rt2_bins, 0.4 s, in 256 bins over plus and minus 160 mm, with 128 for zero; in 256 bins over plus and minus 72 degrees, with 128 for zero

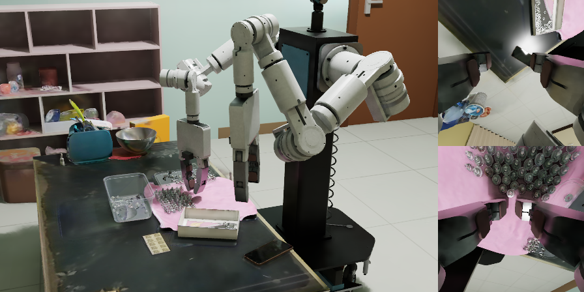R 441 -108 20, 0 0 -100, 37 -93 0, 31. L 445 430 261, -7 -3 -100, -65 -75 7, 102. Camera 986 1676 887, -32 -88 -34, -94 34 0

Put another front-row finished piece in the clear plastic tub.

0 132 130 118 128 128 128 179 128 128 128 128 128 128 0
